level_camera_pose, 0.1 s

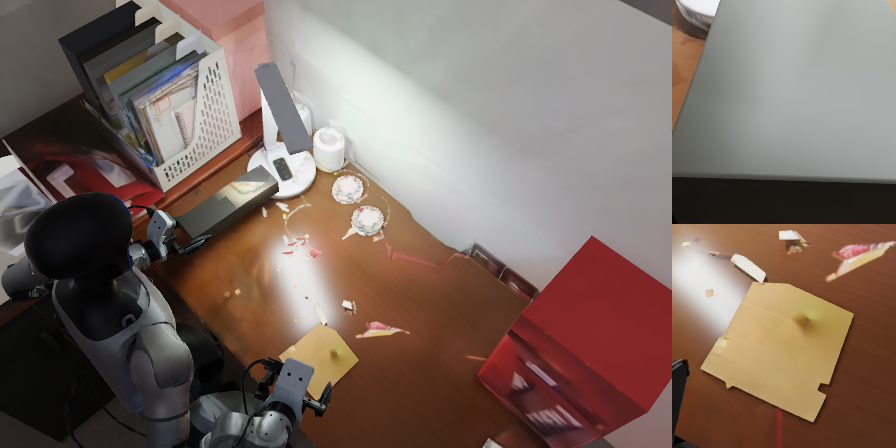R -58 969 313, 29 58 77, 92 6 -39, 82. L -319 1078 690, 73 22 65, 66 -1 -75, 69. Camera 1154, 0 84 55, 100 0 0
R485742328529558577592506461082 L420769423573522565566499425069

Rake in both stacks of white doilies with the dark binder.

L427769421572526564566500425029
